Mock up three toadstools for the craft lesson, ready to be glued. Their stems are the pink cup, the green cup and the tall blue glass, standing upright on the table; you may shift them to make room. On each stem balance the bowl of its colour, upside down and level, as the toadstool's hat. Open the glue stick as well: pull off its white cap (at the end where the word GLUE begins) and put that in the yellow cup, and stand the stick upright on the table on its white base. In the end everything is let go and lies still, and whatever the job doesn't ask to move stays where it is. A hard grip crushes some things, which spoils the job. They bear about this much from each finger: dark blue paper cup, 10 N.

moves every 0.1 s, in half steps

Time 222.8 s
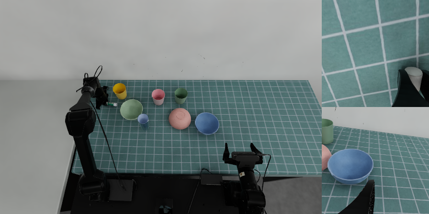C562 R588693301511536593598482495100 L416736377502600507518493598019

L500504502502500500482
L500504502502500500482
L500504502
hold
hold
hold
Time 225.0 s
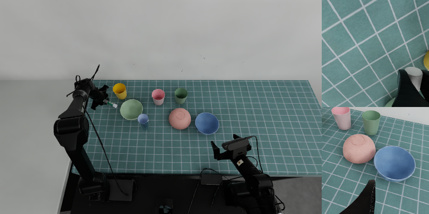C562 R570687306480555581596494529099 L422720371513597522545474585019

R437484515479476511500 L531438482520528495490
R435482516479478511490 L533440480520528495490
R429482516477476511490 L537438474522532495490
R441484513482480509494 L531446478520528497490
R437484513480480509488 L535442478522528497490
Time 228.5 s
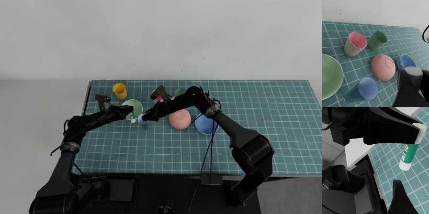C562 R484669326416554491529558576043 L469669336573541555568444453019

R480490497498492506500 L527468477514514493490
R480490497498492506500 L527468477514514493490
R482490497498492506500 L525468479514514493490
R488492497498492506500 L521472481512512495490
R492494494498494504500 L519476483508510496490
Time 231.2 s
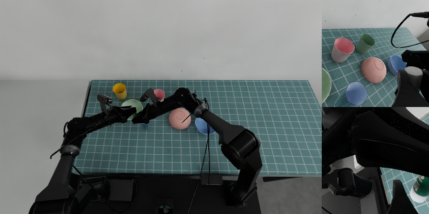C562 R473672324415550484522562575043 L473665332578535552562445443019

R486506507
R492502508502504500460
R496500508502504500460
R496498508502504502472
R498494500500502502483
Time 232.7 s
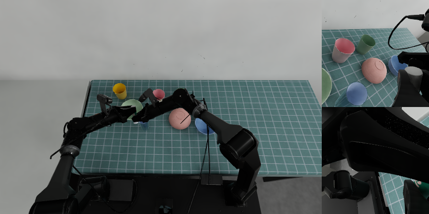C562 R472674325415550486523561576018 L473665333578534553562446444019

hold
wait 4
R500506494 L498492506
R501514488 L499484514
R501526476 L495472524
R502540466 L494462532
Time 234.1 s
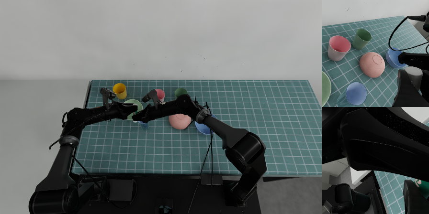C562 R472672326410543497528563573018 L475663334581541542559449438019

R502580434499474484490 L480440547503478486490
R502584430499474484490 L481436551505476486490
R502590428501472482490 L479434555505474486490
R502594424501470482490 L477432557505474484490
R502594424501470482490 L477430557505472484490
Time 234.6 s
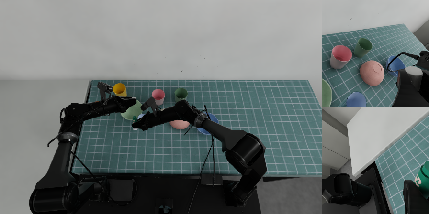C562 R471678319411546492526563573018 L475657338580538546560447440019

R508556466501482488490 L484466531502484492490
R510530497504492494490 L491490513500492498490
R510526503502496494490 L492496508
R510526501502496494490 L492496506
R510526503502496494490 L492496506
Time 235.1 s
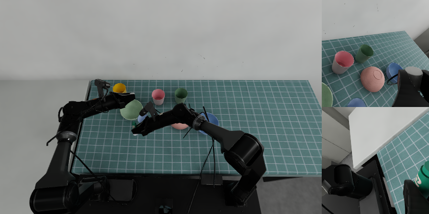C562 R471682314413548487523562575018 L473653341579535550561445442019

R510524503502496494490 L492496506
R508518504 L494496506
R506510502 L496498504
R502504500 L496498502
hold
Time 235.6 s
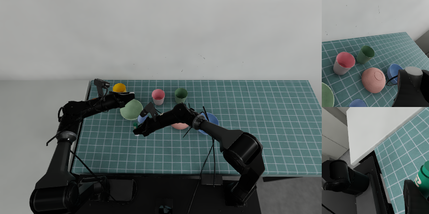C562 R472685314415550486523561576018 L473653342578535552562446443019

hold
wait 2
R517508515504504494490 L496506506498500502490
R532514530509508487490 L493514512494500504490
R551520547515514479490 L487524521490498509490
R561520559521520475490 L485534525487498513490
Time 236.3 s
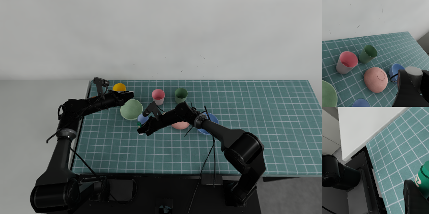C562 R478689318419557490529556578018 L471654344577538552563445445019

R555512557521520479490 L485532521487498513490
R557512559521522479490 L485534523487498513490
R559514561521522479490 L483534523489498513490
R555510557519522481490 L485532521489498513490
R557510561521524483490 L485532523489498513490
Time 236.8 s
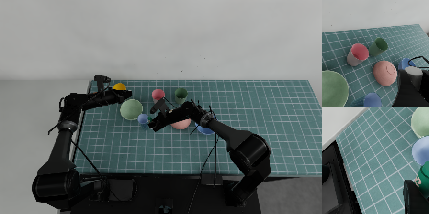C562 R488694326428569503544542580018 L468660349573547550568446450019

R561512563521526481490 L483534525489498515490
R557508561519526483490 L483532523489498513490
R561508563521528485490 L483534525489498515490
R564508567521530485490 L483534525489498515490
R559506563521528487490 L485534523491498515490
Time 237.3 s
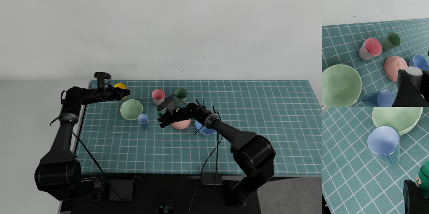C562 R501700337441578522561524576018 L464666354567557547574449456019

R562504567521530487490 L485536523489498515490
R566504567523530489490 L485536525489498515490
R564500567524528491490 L485534525489498515490
R566500569526530493490 L485536525489498515490
R566500569526530493490 L485538527489498517490
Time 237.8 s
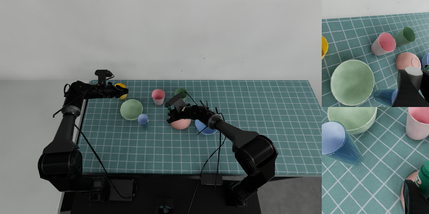C562 R514705347455580539574510567018 L460672360560566544580453462019

R566500569526530495490 L485538527489498517490
R568500568526530497490 L483540527489498517490
R570504568526530497490 L481540527489496517490
R570508566526530499490 L482540529489496519490
R572510566526528501490 L482542529489496519490
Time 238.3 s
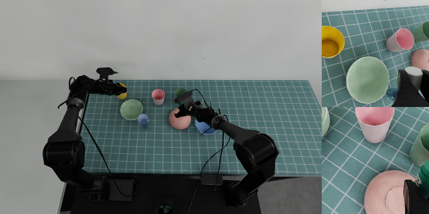C562 R529708358468576557585497552018 L456680366552576540585459468019

R572510564526526503490 L480542529489496519490
R572508564526524503490 L480542529489496519490
R571508562524524507490 L480542531489494519490
R571508560525522509490 L480542529489494519490
R567506558525520509490 L479542527487494519490
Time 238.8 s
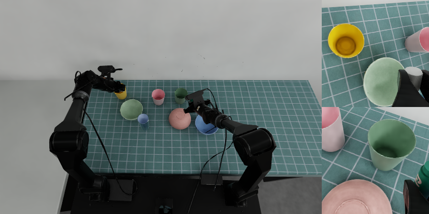C562 R544714368478568570593492537018 L452688373540584537591467475019

R567506556527516511490 L479544527487496519490
R569506554527514513490 L479544527487496521490
R569506552525514515490 L479544525487496521490
R567506552523510515490 L479544525489494521490
R565506553523508517490 L477544525489494521490
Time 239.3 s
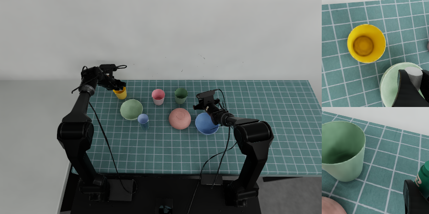C562 R560719377483559579596493526018 L447696380528590532596477482019

R565504553523506517490 L477544527489494521490
R563500555525502517490 L477544527489496521490
R561496557525498517490 L477544527489496521490
R557494553523494515490 L479542523489498521490
R536490540519494513490 L485530515493498516490
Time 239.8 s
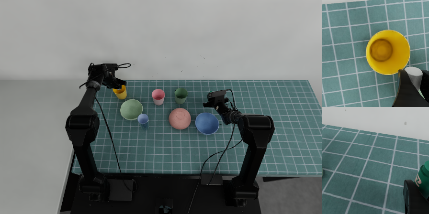C562 R575725385480550584597498524018 L442705386515595528598488487019

R528488535517492509490 L487524511493500514490
R522488533514492507490 L489520511495500512490
R522488531514492505490 L490520509495500512490
R519486527514492507490 L492518506495502510490
R513484523512492507490 L494516504497502510490
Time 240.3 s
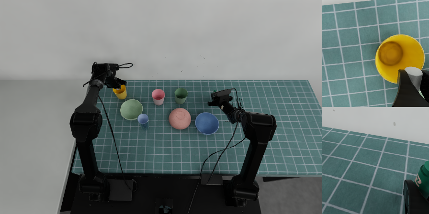C562 R581727389477547585596499527018 L439708389509596526599494488019

R509482522512492507490 L496512502496502508490
R507482520512494505490 L496510502496502508490
R505482520512494505490 L496510502496502508490
R507482520510494505490 L496510502496500508490
R507482520510494505490 L498510502496500506490
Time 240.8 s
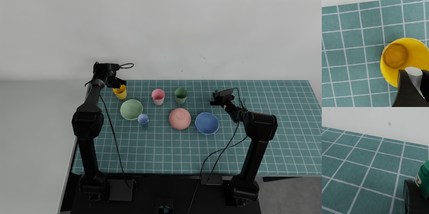C562 R585729392474545585595498530018 L438710391506597525599497488019

R501480516510496505490 L500506498496502506490
R495478512510496505490 L502504496
R493478510508498506490 L502502496
R493476510508498506490 L502502496
R493476510508498506490 L502502496
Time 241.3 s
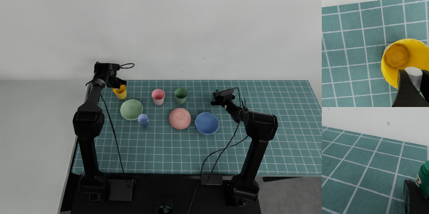C562 R585729392473545585595498531018 L438711391504597524599498488019

R493476510508498506490 L502502496
R495480510508498506490
R496486506506498504490
R498492504
hold
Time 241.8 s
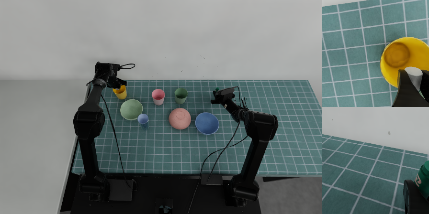C562 R584726394471541587595500532018 L438711390504597523599499487019

hold
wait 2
R502506500 L500510504
R502508500 L502520508
R502514500 L505532514
R502518500 L505540520
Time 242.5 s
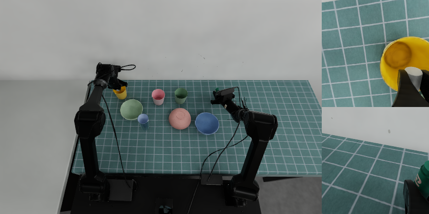C562 R584728393471541586595500532018 L439715390504598521599499487019

R500516502 L505540524
R502514502 L503536522
R502510502502502498490 L503528520506500500490
R502506502 L503516516506500500490
R502504502 L503512514
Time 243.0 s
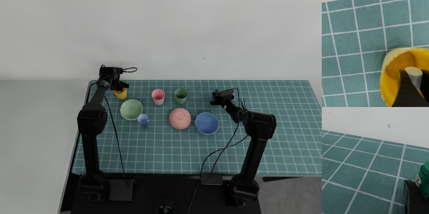C562 R585730394471541587595500532018 L439722393504597522599499487019

R500504502 L503514510
R500504502 L501518510
R500504502 L501518510
R500504502 L501518510
R500504502 L501516510
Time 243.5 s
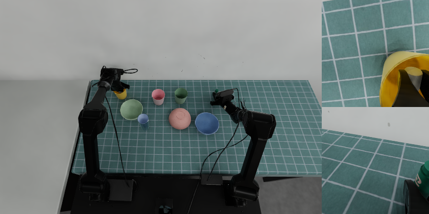C562 R585731394471541586595500532018 L439725394504597522599499487019

L500510508
L500504506
L500498506
L500498506
L500498506
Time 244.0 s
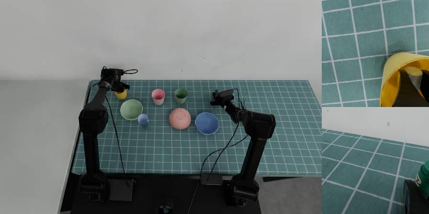C562 R585731394471541587595500531018 L439726394504597522599499487019

L500498506
L500498504
hold
hold
hold
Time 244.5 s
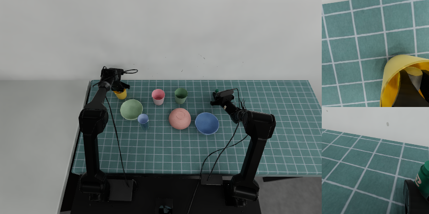C562 R585731394472541587595500531018 L439726395504597524599499487019

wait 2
R498500498502500500529 L500500498500500500514
R498500500502500502529 L500500500500500500507
R498502498500500500523
R498504498498500500505
R500504498
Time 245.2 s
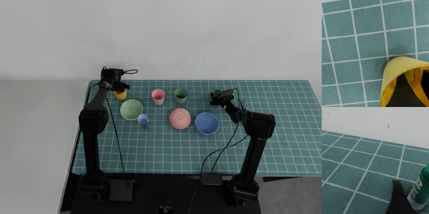C562 R585731394471539587595499531046 L439726395504597523599499487026

R500504498
R502504498
R503498490 L500486496
R505494484 L500474494
R509486475 L499460488
R513474475 L499456484
R515468479 L499460484
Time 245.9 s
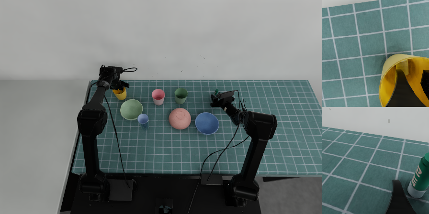C562 R585731391472542586595501531046 L439721394504597525599500487026

R511472485 L499476488
R507476488 L499480488
R507478488 L499480490
R507478490 L498478492
R507476490 L498478492
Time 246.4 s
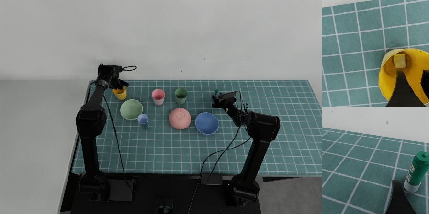C562 R586729388472542587595501530046 L439717393504597524599500487026

R507476490 L498478492
R507476490 L498478492
R508478492 L498480494
R506482494 L498486496
R504484496 L498490496
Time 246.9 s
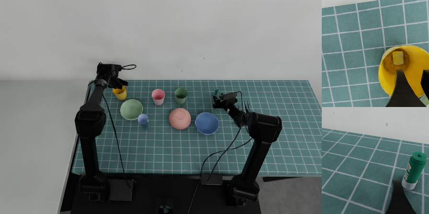C562 R587727386472542587595501530046 L439714392504597524599500487026

R504484498 L498494496
R504484500 L498494498
R504484500 L498496498
R504488500 L498496498
R502492500
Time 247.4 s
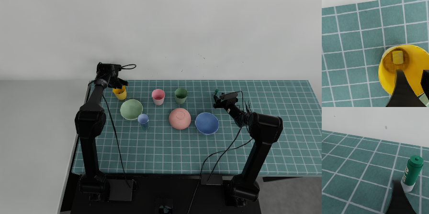C562 R587726386472540587595500531046 L439713392504597524599500487026

hold
hold
hold
hold
R502490492 L500496498
R505478484 L500490498
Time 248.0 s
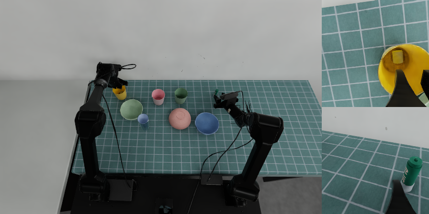C562 R587724386472540587595500531046 L439713391504597523599500487026

R501472474493498486500 L500486498504500498500
R494472468485496473500 L500484496508500496500
R490478464480494461500 L500486494510502495500
R486486461478492457500 L500492494510502493500
R482492459478490455500 L498496492508502494500
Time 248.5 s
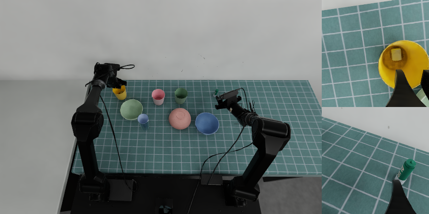C562 R587717380477551583592483535046 L439709390505596527599499486026

R482492459478490455500 L497498490508502494500
R484492461477492453500 L497498486506502494500
R486492461479492453500 L497500484506502496500
R488492459479490453495 L497500484504502496500
R490492458479490453495 L497502482504502496500
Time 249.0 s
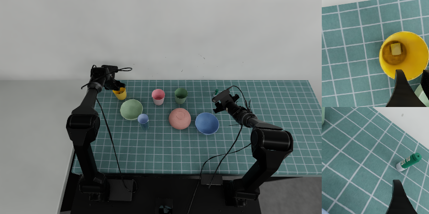C562 R583712372489566575579461546043 L438708386508595530599497485026

R492490456479492453494 L495502482502502494500
R495492452479494453500 L495504480502502494500
R495492450479494453494 L495506478502502494500
R495490450479494453500 L495506478504504496500
R499488450481496453495 L495506478504504496500
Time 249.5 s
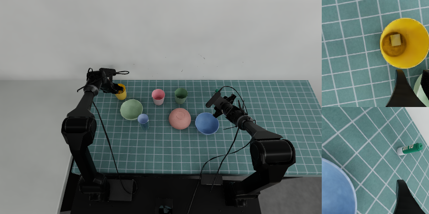C562 R580708364506575566560444558035 L436708381511595530598494482026

R501488448481498453500 L495508478504502496500
R505490446481498453500 L495508480504502496500
R505490444481498453500 L495508480506502496500
R507492444481498451500 L495508480506502496500
R507492444481496451500 L495508478506502498500
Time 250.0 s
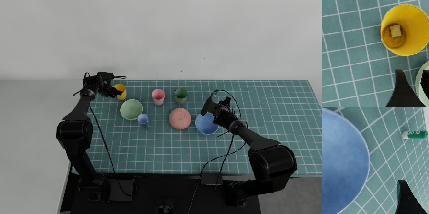C562 R579705354525577559538436567033 L435709376513594531598493480026

R509496443481496451500 L495508480506502498500
R509496445481496451500 L495508480508502498500
R507498448481494451500 L493510482508500498500
R507500450483492451500 L493510482508500498500
R505506452483490451500 L493510484508500500500
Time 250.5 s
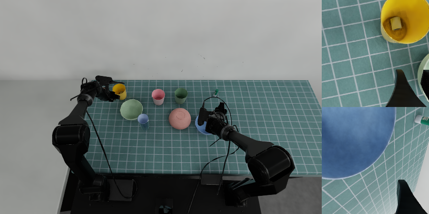C562 R578705344544572554512436576033 L433710372514593535597493478026

R504510454483488451500 L495508484508502500500
R502514458483488451500 L495508484508500500500
R502516460483486451500 L495508486508500500500
R502518462481484451500 L493508486508500500500
R502520464481482451500 L493508488508500502500
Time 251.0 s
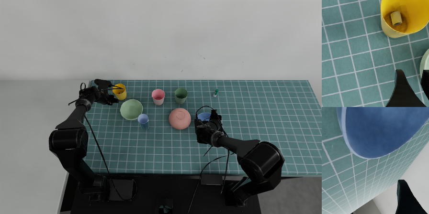C562 R576708336556564553485445582033 L432711368514591538597495476026

R500522466483480451500 L493508488508500502500
R500524468483480453500 L495508488508500502500
R500522470484480455500 L495506488508500502500
R503518474486482461500 L495506490506500500500
R503514480488484465500 L496506494506498500500
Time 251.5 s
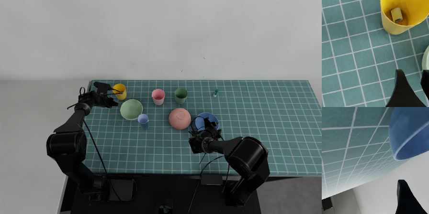C562 R574714330562556555460462584033 L432712366513590542597498475026

R505506488495490474500 L496506496
R507504490497492478500 L498506498
R507504490497494478500 L498506498
R507506488495492476500 L498506496504500500500
R505506486495492476500 L498504494
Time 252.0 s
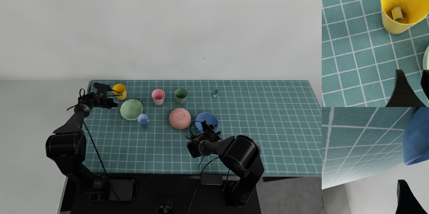C562 R574716328563553557451470582033 L431712365513589543597498475026

R507506486495490476500 L496506494
R507500490497494478500 L498504498
R508496496499496484500 L498504500
R508492498501500486500 L498504500
R510492499501500488500 L498504500
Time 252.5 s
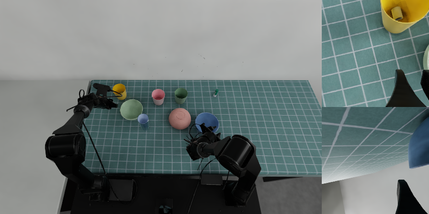C562 R574718327564551558446476581033 L431712364513589544597499474026

R510492499503500488500 L498504500
R508492498503502490500
R506494498504500492500
R504496500
hold
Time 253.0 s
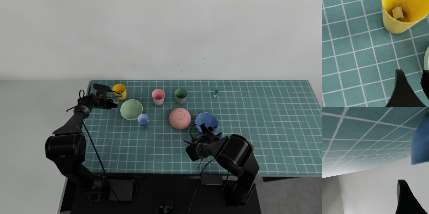C562 R575717327566547558445478580033 L431712365513589545597499475026

hold
hold
hold
R498506500
R496514500
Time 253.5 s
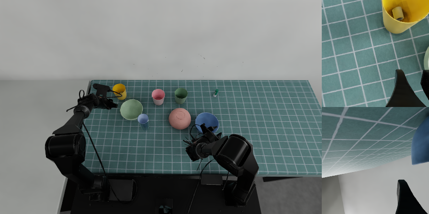C562 R575717327566547559445477580033 L431712365513589545597499475026

R494520500
R494524502
R492522502
R492516504
R490516505
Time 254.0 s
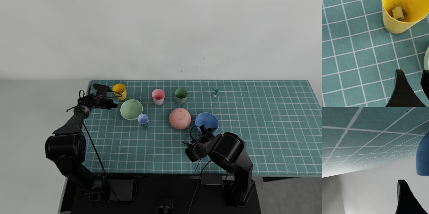C562 R575720327567545558445478580033 L431712365513589545597499475026

R488518507
R488522507
R486522507
R488518507498500506468
R488512507498500506468
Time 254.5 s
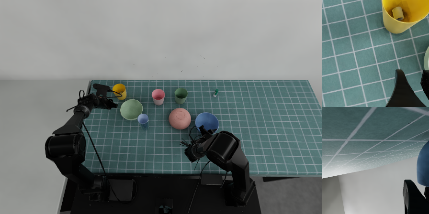C562 R575723327567545559444479580011 L431712365513589545597499475026

R490510505498500506482
R490508505498500506500
R490508505498500506500
R488508505498500506500
R492508502
